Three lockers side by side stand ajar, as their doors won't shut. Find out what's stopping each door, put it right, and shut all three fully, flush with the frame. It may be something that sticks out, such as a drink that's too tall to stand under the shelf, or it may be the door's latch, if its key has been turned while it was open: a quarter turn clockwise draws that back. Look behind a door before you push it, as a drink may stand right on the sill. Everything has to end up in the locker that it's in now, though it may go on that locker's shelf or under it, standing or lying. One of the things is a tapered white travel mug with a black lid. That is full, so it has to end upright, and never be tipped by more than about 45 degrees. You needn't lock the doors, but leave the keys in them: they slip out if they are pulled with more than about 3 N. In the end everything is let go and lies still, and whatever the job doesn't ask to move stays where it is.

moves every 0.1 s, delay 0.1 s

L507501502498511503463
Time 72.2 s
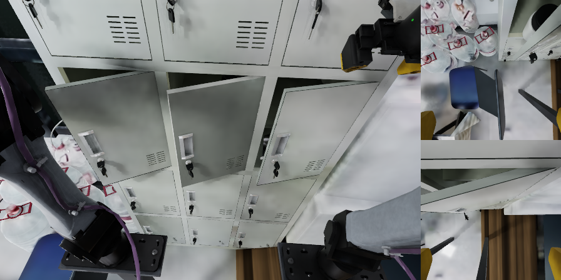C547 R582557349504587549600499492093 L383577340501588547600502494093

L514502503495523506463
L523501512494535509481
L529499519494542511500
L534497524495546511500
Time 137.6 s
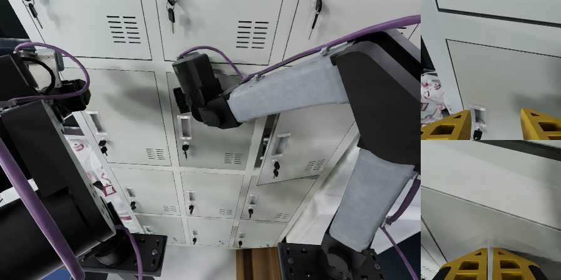C547 R489591382480537591596490526000 L416583370492533594599490513035

R498488507504501505500
R498488507505501504500
R498488507505501504500
R498488507505501504500
R498488507505501504500
R498488507505501504500
R505495494500502501500 L507515499496501486500
R511502481496503498500 L515529498492502472500
R518506460488498493540 L519550498485501460500
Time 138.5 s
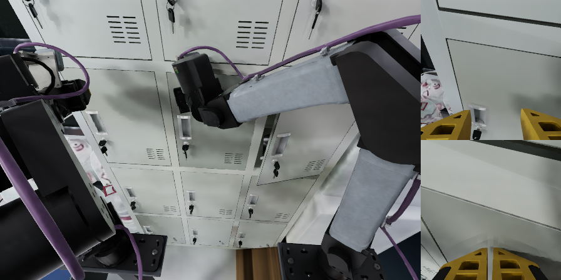C547 R489591382480537591596491525000 L417585370493535593598483513035

R525511441480492487540 L521564498480500452500
R538511428471488486540 L521570495477496450500
R548515424463485487540 L521567494476493449500
R564513429459491492533 L520563492475489451500
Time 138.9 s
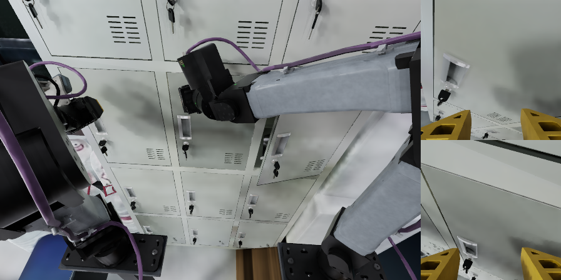C547 R495586371477549584595492531056 L421604369508554584584451523035

R576509435457497497513 L520561491473487453500
R583500443460505501500 L521563488471484455500
R581490447463508505500 L523564485468482457500
R579488450468510505500 L525569482465480461500
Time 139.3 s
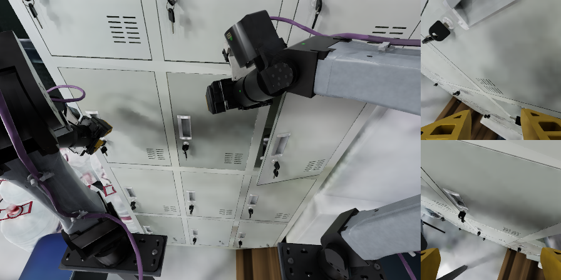C547 R518582359477571566596504528079 L425626367523570568553433551035

R578490452472511504500 L526572479463480466500
R577494455476513501500 L527578475461482475500
R576494457479513500500 L526582470459484482500
R575492460483512497500 L526583468460490493500
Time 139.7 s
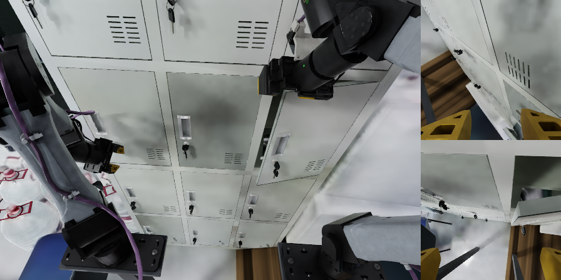C547 R545574353486581557599515503079 L431649362537582545522446581035

R574490462486511495500 L524583467462495501500
R570488464489508493500 L523581466467503512500
R567487467491507491500 L521580464470509519500
R558489470492505492500 L525576459474517524500
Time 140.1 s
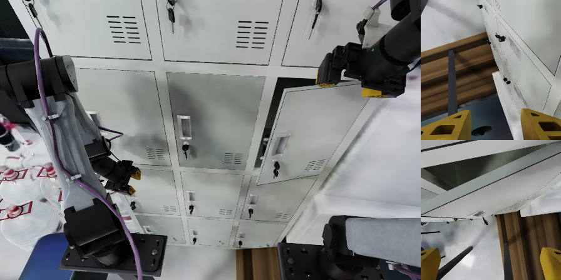C547 R575566348504584554597510478079 L440676354535593513523478595035

R549493474492503493500 L527573456476524527500
R532498478492501497500 L528564452479530529500
R519500482493500499500 L526555449481534530500
R502504486494497502500 L519540449483537532500
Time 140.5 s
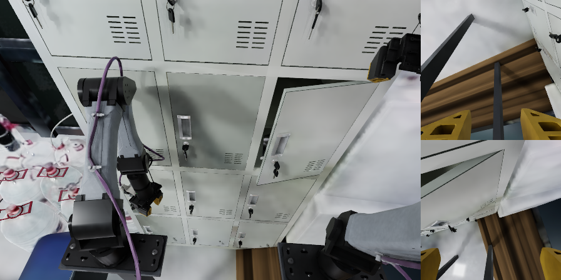C547 R596561343520584551593500463079 L453700343510599487554506584035

R492506488494495503500 L513529450484538534500
R487508489494494504500 L509514465489539537500
R486508489494494504500 L507502476493539541500
R487508489495495504500 L511486490500539544500
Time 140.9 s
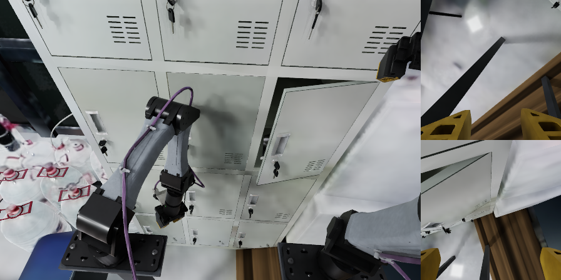C547 R598560342521584550593499462079 L466712337476596487581527552035

R487507489495495504500 L514475499506538546500
R488506491496496504500 L525464505514535543500
R491505492497497503500 L533457510520532539500
R494503495498498502500 L537448509524525532500
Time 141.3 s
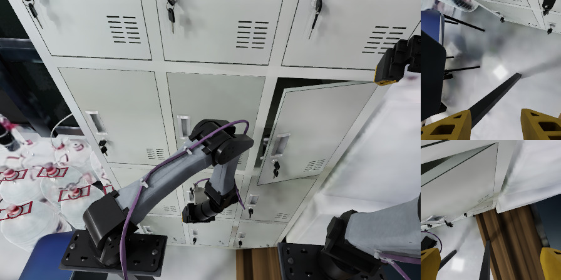C547 R596561341517586548594500465079 L488709342452585521587543522035

R496501497 L538443508527520526500
R498500498 L534437506528513519500
L537431507528508513500
L543423510528505506500
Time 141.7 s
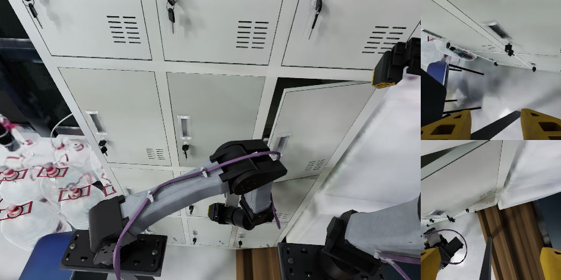C547 R595562340515587547594501467079 L511697345453568556587546518035

L552415512529505500500
L558409514529508497500
L559408514529510496500
L558411512529510495500
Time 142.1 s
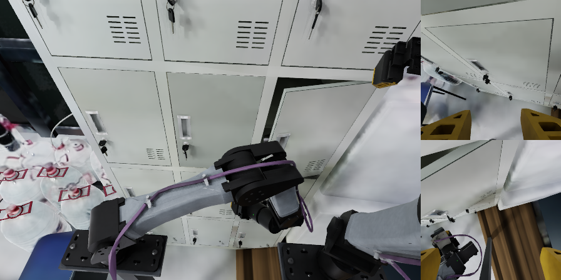C547 R595562339516587547594501467079 L531680347464558573593530522035

L557413511530509493500
L548422509527507492500
L540428507525505491500
L525442505519503494500
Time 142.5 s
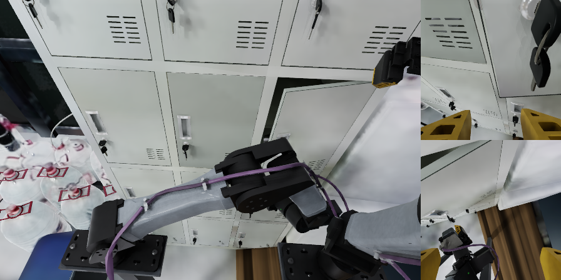C547 R595562339516587547594501467079 L554658350480542589598506519035

L518453503514501496500
L509466502510501499500
L504473501508500501500
L498478500506500504500
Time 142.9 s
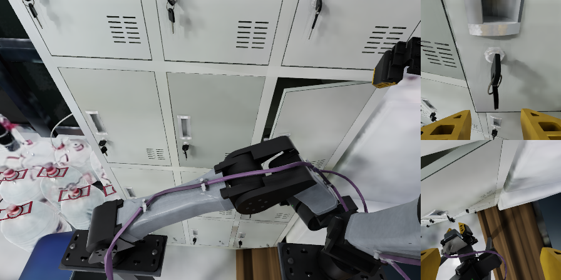C547 R595562339516587547594501467079 L559652351484537592598497519035

L498480500505500504500
L496481499505501505500
L496481499505501506500
L496483499504501506500
